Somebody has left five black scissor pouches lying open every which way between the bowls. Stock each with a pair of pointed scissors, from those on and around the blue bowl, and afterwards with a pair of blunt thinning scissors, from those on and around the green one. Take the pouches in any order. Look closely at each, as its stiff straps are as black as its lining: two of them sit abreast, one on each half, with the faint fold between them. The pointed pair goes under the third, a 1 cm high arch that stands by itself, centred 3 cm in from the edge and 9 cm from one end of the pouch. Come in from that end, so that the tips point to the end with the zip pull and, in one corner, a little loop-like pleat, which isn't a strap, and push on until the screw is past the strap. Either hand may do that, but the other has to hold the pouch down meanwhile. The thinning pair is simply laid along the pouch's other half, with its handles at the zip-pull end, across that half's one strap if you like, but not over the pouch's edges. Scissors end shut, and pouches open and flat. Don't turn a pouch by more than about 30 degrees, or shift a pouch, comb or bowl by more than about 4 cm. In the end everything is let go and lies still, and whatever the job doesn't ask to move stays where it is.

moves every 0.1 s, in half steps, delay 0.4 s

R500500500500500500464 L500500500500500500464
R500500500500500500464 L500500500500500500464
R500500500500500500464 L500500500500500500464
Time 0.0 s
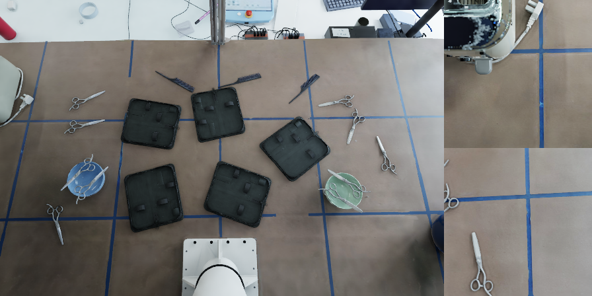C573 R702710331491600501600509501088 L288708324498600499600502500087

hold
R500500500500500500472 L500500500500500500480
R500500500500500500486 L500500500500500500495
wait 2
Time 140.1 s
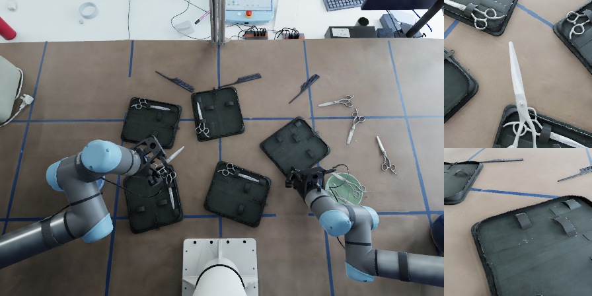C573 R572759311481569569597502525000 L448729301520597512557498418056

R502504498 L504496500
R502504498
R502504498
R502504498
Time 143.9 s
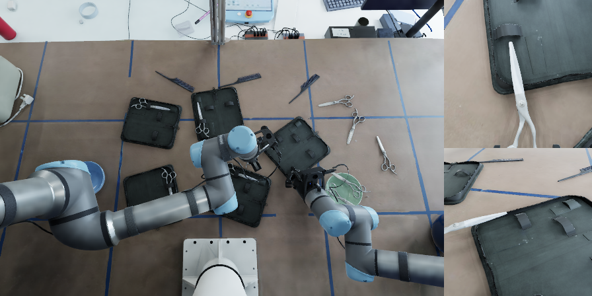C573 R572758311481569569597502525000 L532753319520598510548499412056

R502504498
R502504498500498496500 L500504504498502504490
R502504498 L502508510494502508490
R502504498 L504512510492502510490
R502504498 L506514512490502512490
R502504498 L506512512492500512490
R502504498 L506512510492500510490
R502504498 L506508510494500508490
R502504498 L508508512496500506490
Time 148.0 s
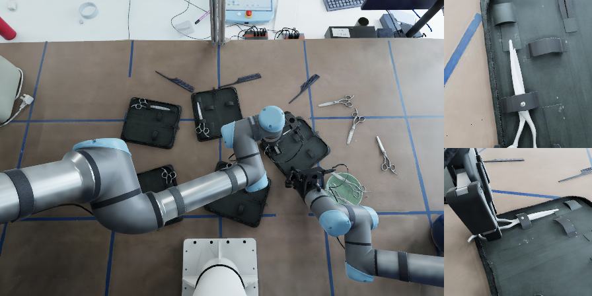C573 R572759311481569569597501525000 L551759335515599507546499411056

R502504498 L508498510
R502504498 L508498510
R502504498 L506496510
R502504498 L506496510
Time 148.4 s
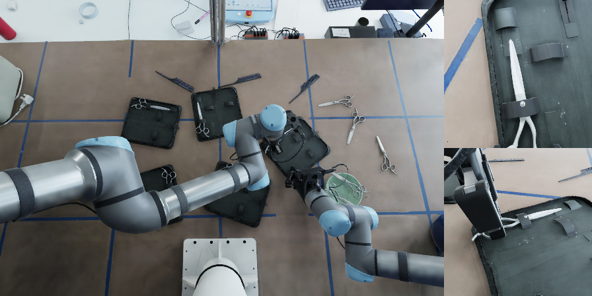C573 R572759311481569569597501525000 L552759336515599507546499411056

R502504498 L506496510
R502504498 L508496510
R502504498 L508496508502498498490
R502504498 L508496508
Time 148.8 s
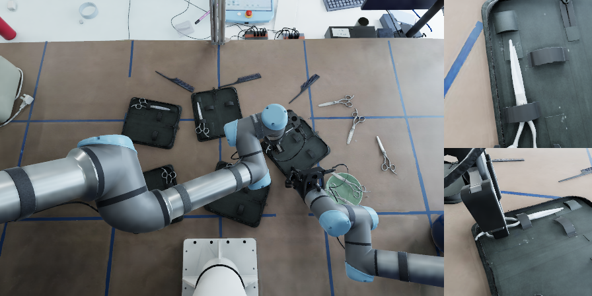C573 R572759311481569569597501525000 L553759337515599507546499411056

R502504498 L508498510
R502504498 L506498510
R502504498 L506498508
R502504498 L506498506
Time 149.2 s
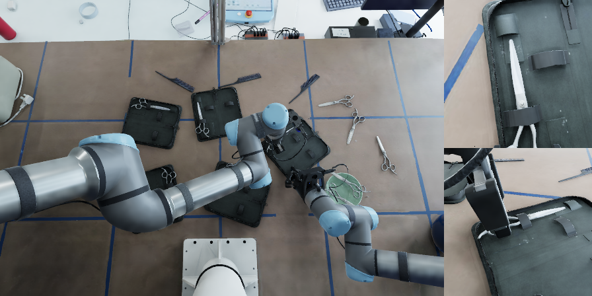C573 R572759311481569569597501525000 L554759337515599507546499411056

R502504498 L504496506
R502504498 L502496506
R502504498 L502496504
R502504498 L500496504
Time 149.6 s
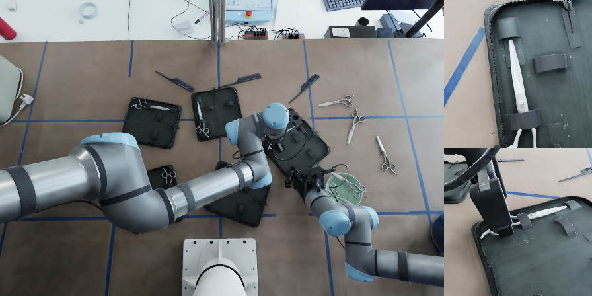C573 R572759311481569569597501525000 L555759338516598507547499412056

R502504498 L500498504
R502504498 L500498504
R502504498 L500498504
R502504498
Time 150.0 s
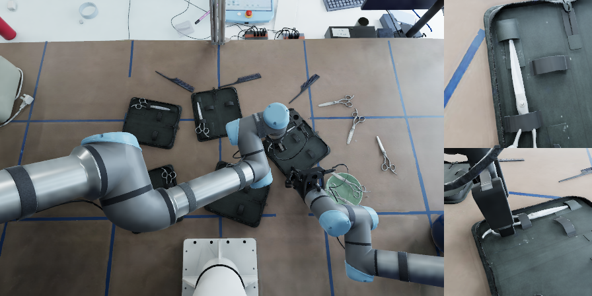C573 R572758311481569569597501525000 L555759338516598507547499412056

R502506498
R502504498
R502504498
R502504496
R502504496 L498500500500500500514
R502504496 L498500500500500500511
R502506496 L498500500500500500511
R502506496 L498502500500500500511
R502496496 L496500496
R502484496 L496498494
R502476496500498498540 L498486494500502502505
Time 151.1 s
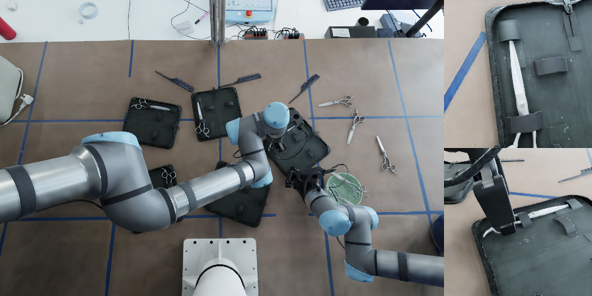C573 R572758311481569570597501525000 L555759339516598508547499412060

R502466498500498498540 L498476494500502500505
R502460500500498498540 L500468496500502500505
R502458500500500498540 L498462498500500500505
R502466500500500498540 L498462498
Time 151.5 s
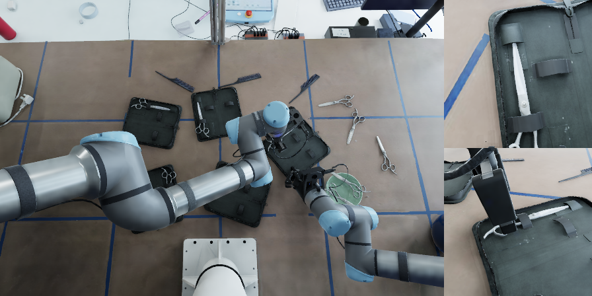C573 R572758311481570569597501525000 L555758339516598508547499412067

R502476500500500500540 L498466498
R502486500500500500535 L498470498
R502492500500500500532 L498476498
R502496500500500500527 L498480498
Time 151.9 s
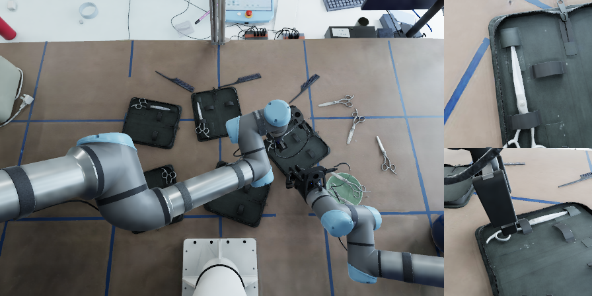C573 R572754311481570569597500526029 L555754339516598508547499412072

R502496502500500500516 L498482498
R502498502500500500505 L498484498
R500498502 L500486498
L500488498
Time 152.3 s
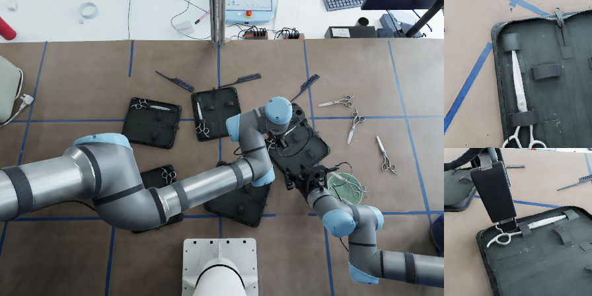C573 R572752311481570569597500526067 L555750339516598508547499412072

L500490498
L498492498
L498492498
L498494498
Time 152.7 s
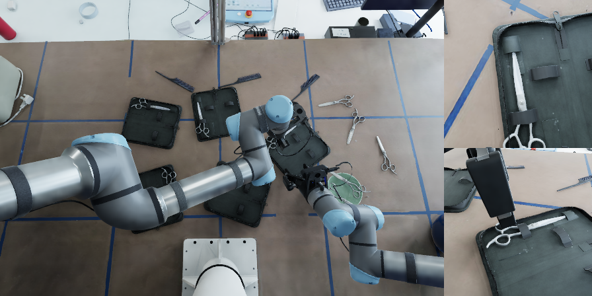C573 R572752311481570569597500526072 L555748339516598508547499412072

L498494498
L498494498
L500494498
L500494496
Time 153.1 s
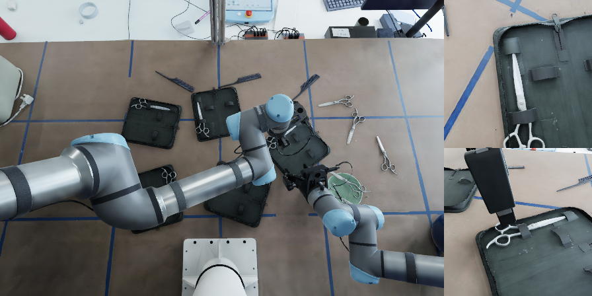C573 R572752311481570569597500526072 L555747339516598508547499412072

L500494496
L498494498
L498494498
L498494498
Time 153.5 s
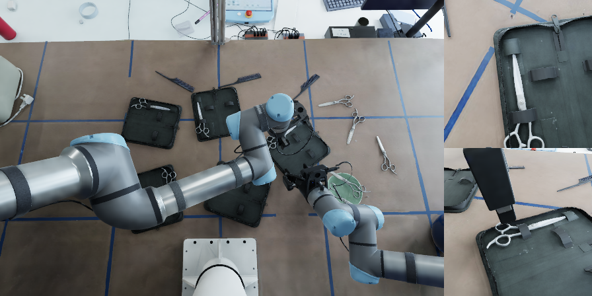C573 R572752311481570569597500526072 L555746339516598508547499412072

L498494498
L498496498
hold
hold
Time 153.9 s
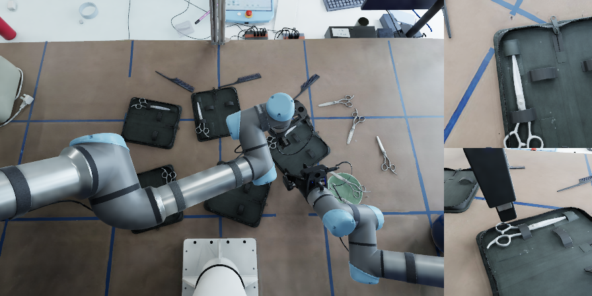C573 R572752311481570569597500526072 L555745339516598508547499412072

hold
hold
L482506508
L435516537500502504500
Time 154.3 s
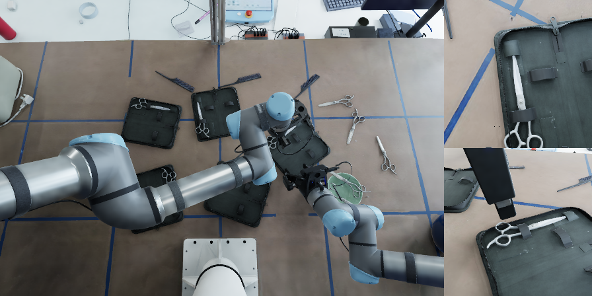C573 R572752311481570569597500526072 L555744339516598508547499412072

L360532581500504508500
L269544627498504514500
L292538612498504512500
L219538638498504516500
L282526602498502512500
L202522622498502514500
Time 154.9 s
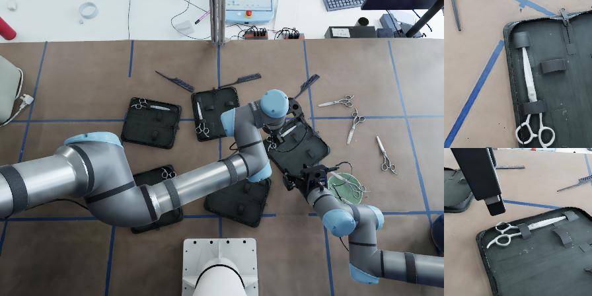C573 R572752311481570569597500526072 L545746345514599508546500411072

L266514593498500510500
L178506607496500512500
L248500579498500508500
L164488585496500510500
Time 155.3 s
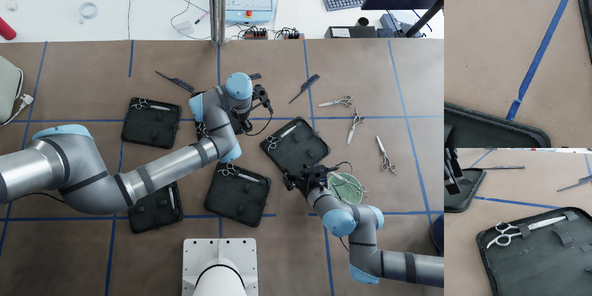C573 R572752311481570569597500526072 L515751360508599507545502411072

L239486559496500508500
L163472557494500508500
L241474537496500506500
L178458527494498506500
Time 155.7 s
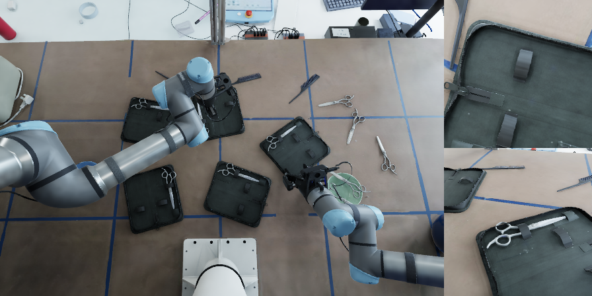C573 R572752311481570569597500526072 L485752370504600506545503411072

L254466515
L208450500496496502500
L280460496
L248448481496498500500
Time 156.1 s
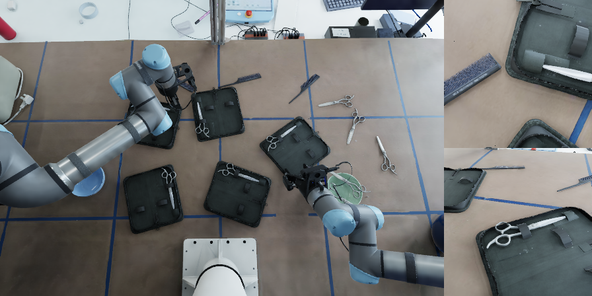C573 R572752311481570569597500526072 L445749378501600504544503410072

L243442467496496500500
L297452470
L313454464
L359464469
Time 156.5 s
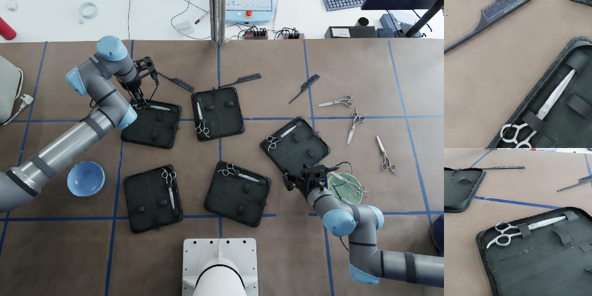C573 R572752311481570569597500526072 L416745378500600502545502411072

L404474478
L442484485
L470490493
L486496496
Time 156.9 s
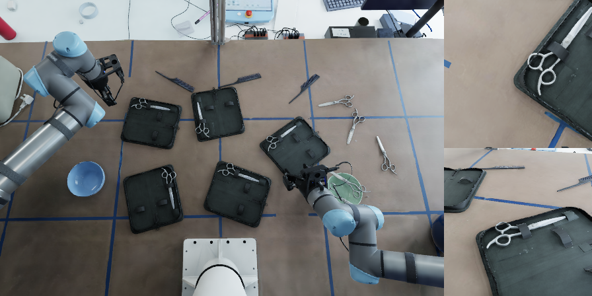C573 R572752311481570569597500526072 L388738374499600500547501412072

L494498500
hold
hold
hold
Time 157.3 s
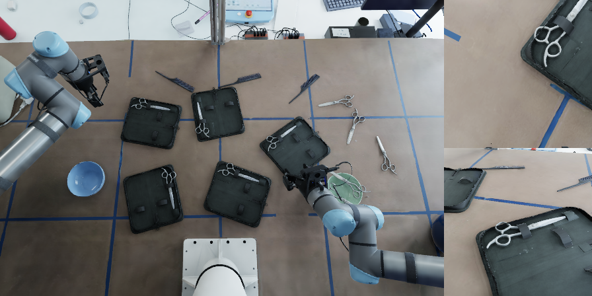C573 R572752311481570569597500526072 L381736372500600500547500412072

hold
R500498498498498496500
R500488492492492486500
R500474484481484474500
R505456474471474463500
R515436458459466453500
R527416441451460447500
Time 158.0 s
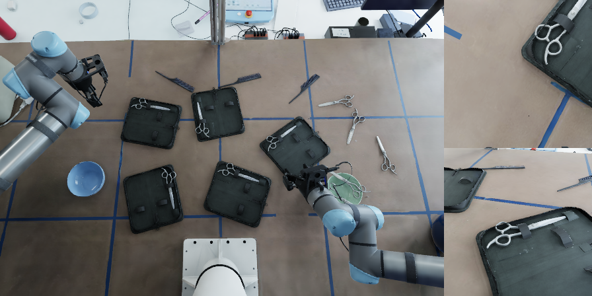C573 R572752311481570569596500526072 L380736372500600500547500412072

R539398427447458447500
R546390419445460453500
R546394421451464461500
R541412433459472473500
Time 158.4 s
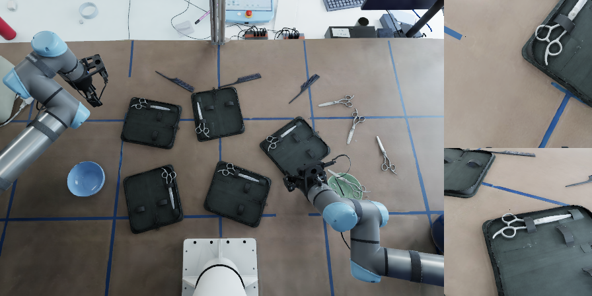C573 R572747308486579559593490536072 L380736372500600500547501412072

R529440453474482483500
R517464472484490490500
R510480486492494494500
R506490494
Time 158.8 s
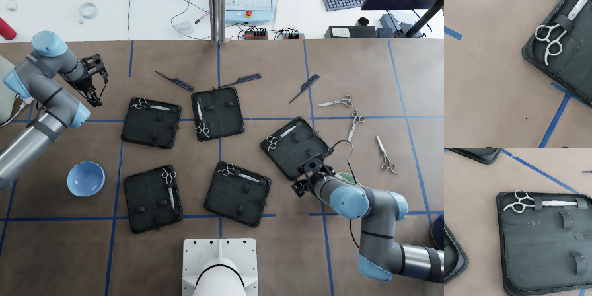C573 R577735299495592539582482554072 L380736372500600500547501412072

R504496498
hold
hold
hold
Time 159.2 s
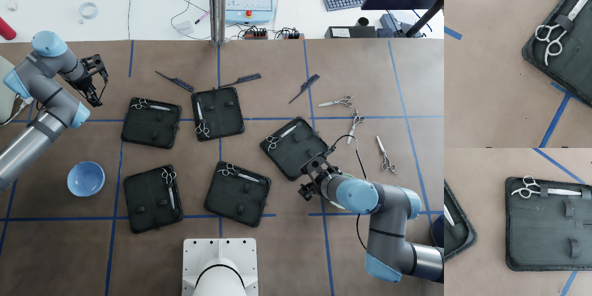C573 R580729294498595530578482560072 L380736372500600500547501412072

hold
hold
R522508502496498498500
R582524500486494494500
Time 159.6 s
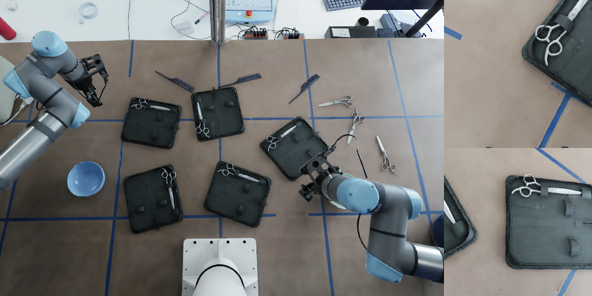C573 R580729294499595530577482561072 L380736372500600500547501412072

R664542495474486491500
R748548479460478489500
R716540478466480491500
R745528457460478495500
R737512441460478499500
R707502440466482503500
R651498451474486503500
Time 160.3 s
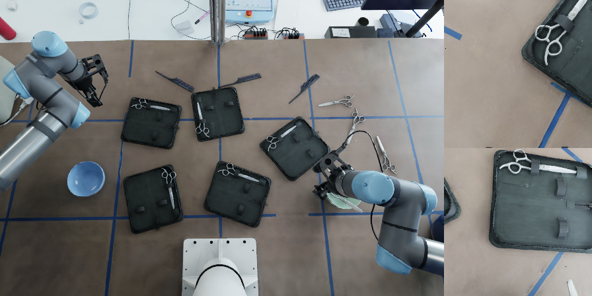C573 R596733294501598521574485566072 L380736372500600500547501412072

R593496466484492502500
R550498479492496502500
R524500490
R512500494
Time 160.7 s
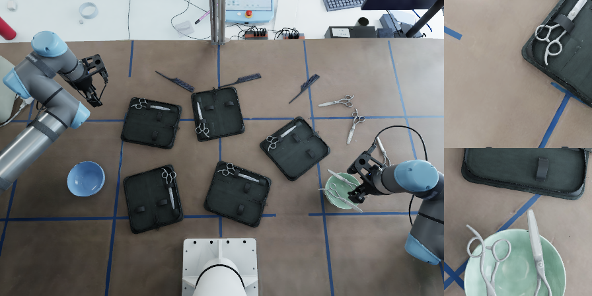C573 R626735288501600504567497574072 L380736372500600500547501412072

R506502498
hold
hold
hold
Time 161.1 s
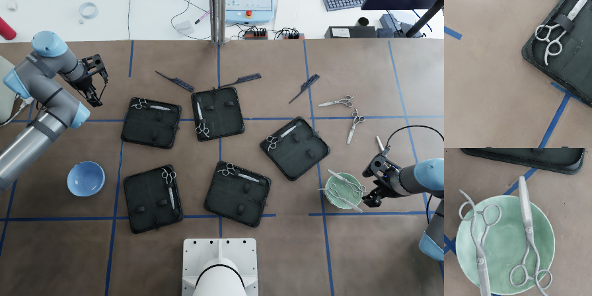C573 R632735285500600501565500576072 L380736372500600500547501412072

hold
hold
R492524504
R478572510502502498500
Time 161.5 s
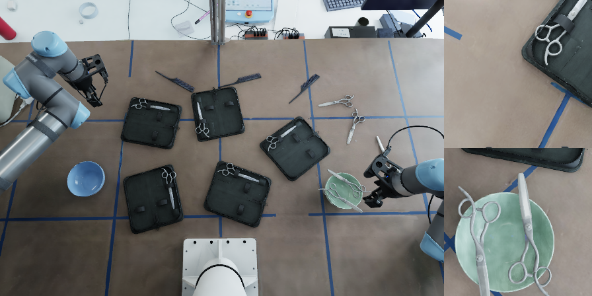C573 R633735285500600500565500576072 L380736372500600500547501412072

R470594513504504496500
R472584513
R480560508
R486534504
R492518502
R494508500
R496504500
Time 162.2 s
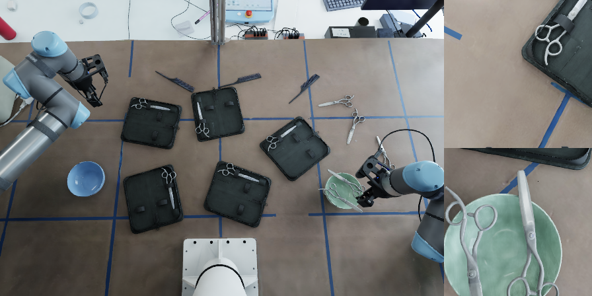C573 R630745287501600501567498575072 L380736372500600500547501412072

hold
hold
hold
hold
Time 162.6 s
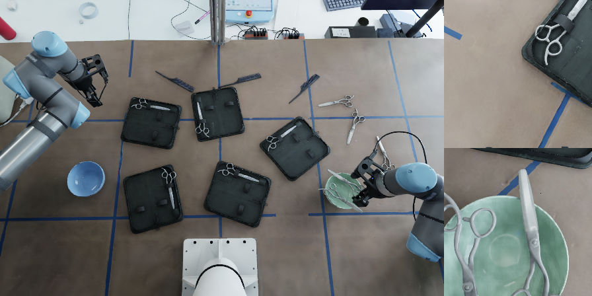C573 R629747287502600502567497574072 L380736372500600500547501412072

hold
R502498500500500500476
R502498500500500500476
R502498500500500500476
hold
R500498500500500500485
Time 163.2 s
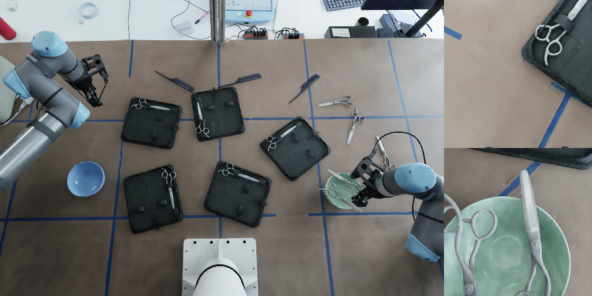C573 R629747287502600502567497574072 L380736372500600500547501412072

R500500500500500500492
R500494500500500500492
R500490500500500500492
R500480500
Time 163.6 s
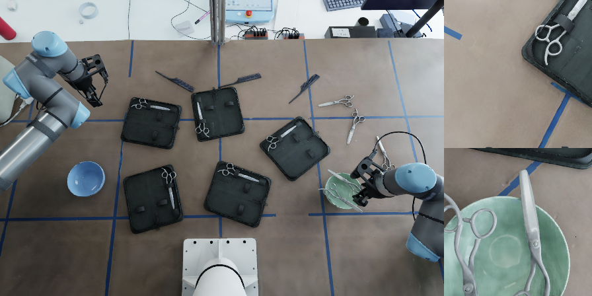C573 R629747287502600502567497574057 L380736372500600500547501412072

R500472500
R500464500
R500460500
R500468500
R500478500
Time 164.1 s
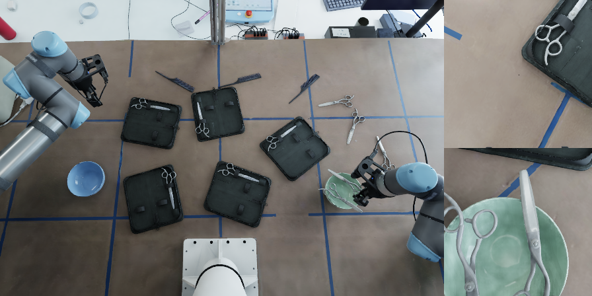C573 R629745287502600502567497574057 L380736372500600500547501412072

R502488500
R502494500
hold
hold
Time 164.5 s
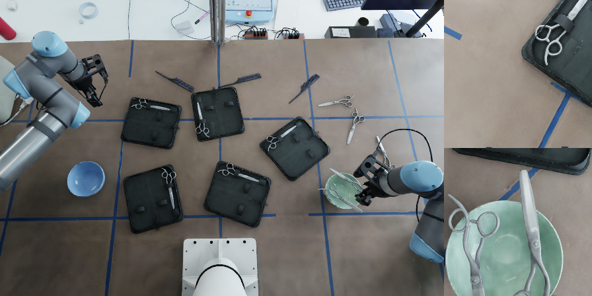C573 R629742287502600502567497574057 L380736372500600500547501412072

hold
hold
hold
hold
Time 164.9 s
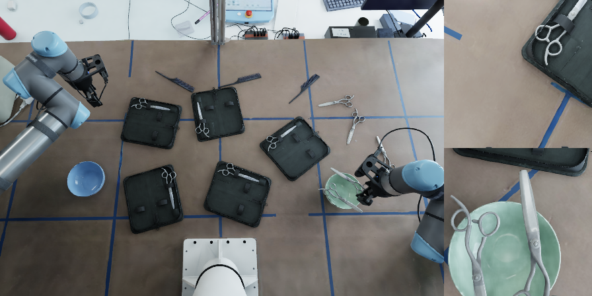C573 R629740287502600502567497574057 L380736372500600500547501412072

R488502500
R454500499498496500490
R408494496498494498490
R360484489498492496490
R324470478498488494490
R305458466498488494490
R307448458498486494490
R329446453498488494490
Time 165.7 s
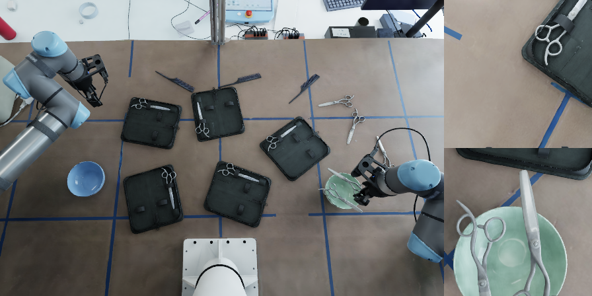C573 R625740287502600501566498575057 L380736372500600500547501412072

R369452461498490496490
R413464472498494498490
R450476481
R474486491
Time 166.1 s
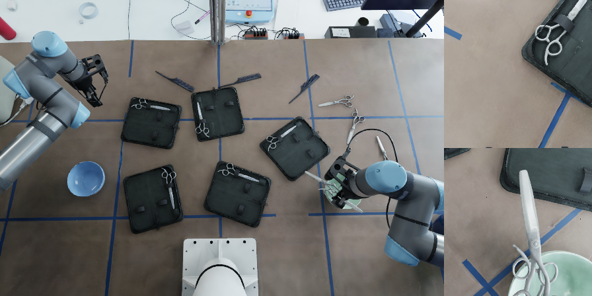C573 R600736283505600500562496579057 L380736372500600500547501412072

R486492494
R492496498
R494496498
R496498500
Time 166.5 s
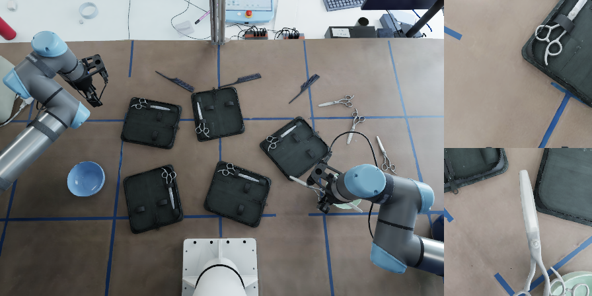C573 R591732280506600500560496580057 L380736372500600500547501412072

hold
hold
hold
hold
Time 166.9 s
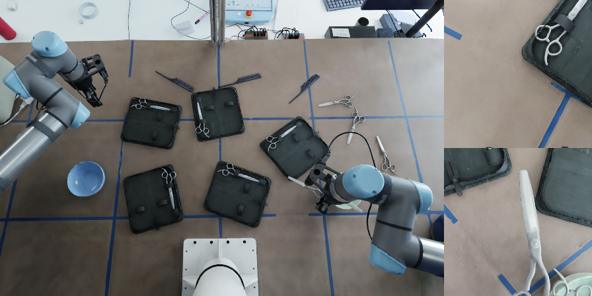C573 R590732279506600500559497580057 L380736372500600500547501412072

hold
R490508500
R456530501500496498490
R406558498498492496490
R346588489498488494490
R285602476496484492490
R316582478498486494490
R283576462496484492490
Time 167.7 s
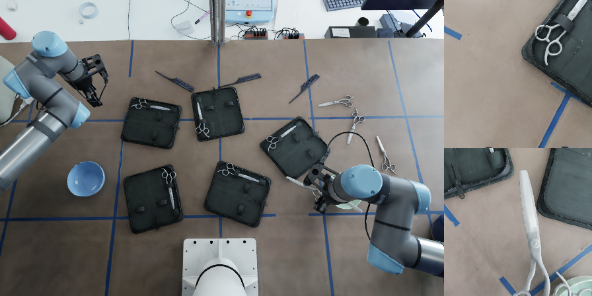C573 R587732279506600500559497581057 L380736372500600500547501412072

R263562449496482494490
R309546456498486494490
R297532446498486494490
R311518444498486496490
